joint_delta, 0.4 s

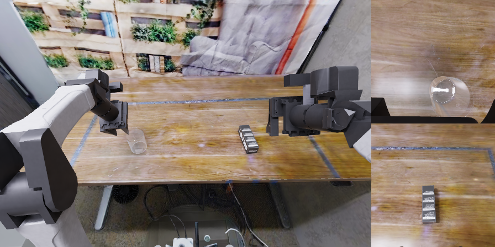R joints 0 73 71 -41 0 -1, 338 -253 230, 74 0 -68, 1 -100 1, 73. L joints 5 111 98 -52 5 0, 431 271 134, 43 -6 -90, 4 -100 8, 42. Camera 1 34 624, 69 -1 -72, -3 -100 -2

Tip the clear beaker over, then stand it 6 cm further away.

L500508500492502499499
